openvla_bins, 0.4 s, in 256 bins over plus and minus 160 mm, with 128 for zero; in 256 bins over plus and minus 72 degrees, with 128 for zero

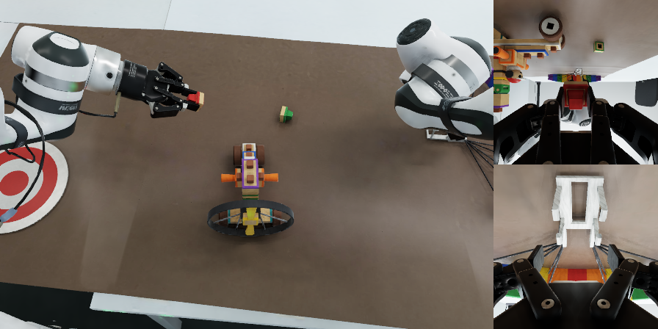R 533 -98 984, 60 49 63, 17 -85 50, 75. L -118 -142 866, 88 23 43, -1 -87 48, 31. Camera 859, -1 -49 -87

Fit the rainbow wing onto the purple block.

128 133 137 128 128 128 220 128 128 128 128 128 128 2
